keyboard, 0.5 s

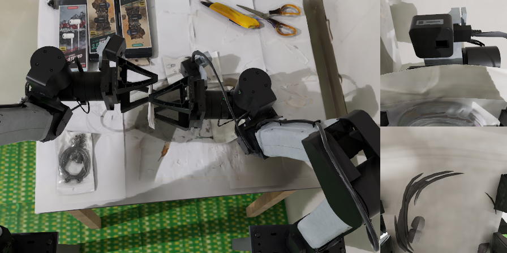R -10 669 259, -100 1 -3, 1 100 -2, 72. L -23 669 298, 100 1 4, 1 -100 0, 73. Camera 849, 8 95 31, 100 -8 0

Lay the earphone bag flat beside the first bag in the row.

R> r1 z24 L> x4
